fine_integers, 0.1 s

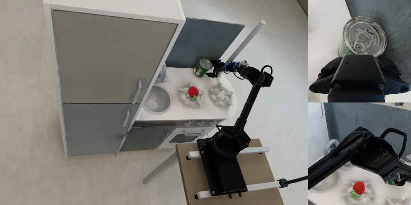R 451 -156 52, 43 50 -75, 90 -32 30, 53. Camera -205 501 898, 45 -32 -83, -15 -95 28
45138,-15647,5173,-22176,-17498,-10386,5312

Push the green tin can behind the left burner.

45376,-15267,5357,-22087,-17659,-10398,5320
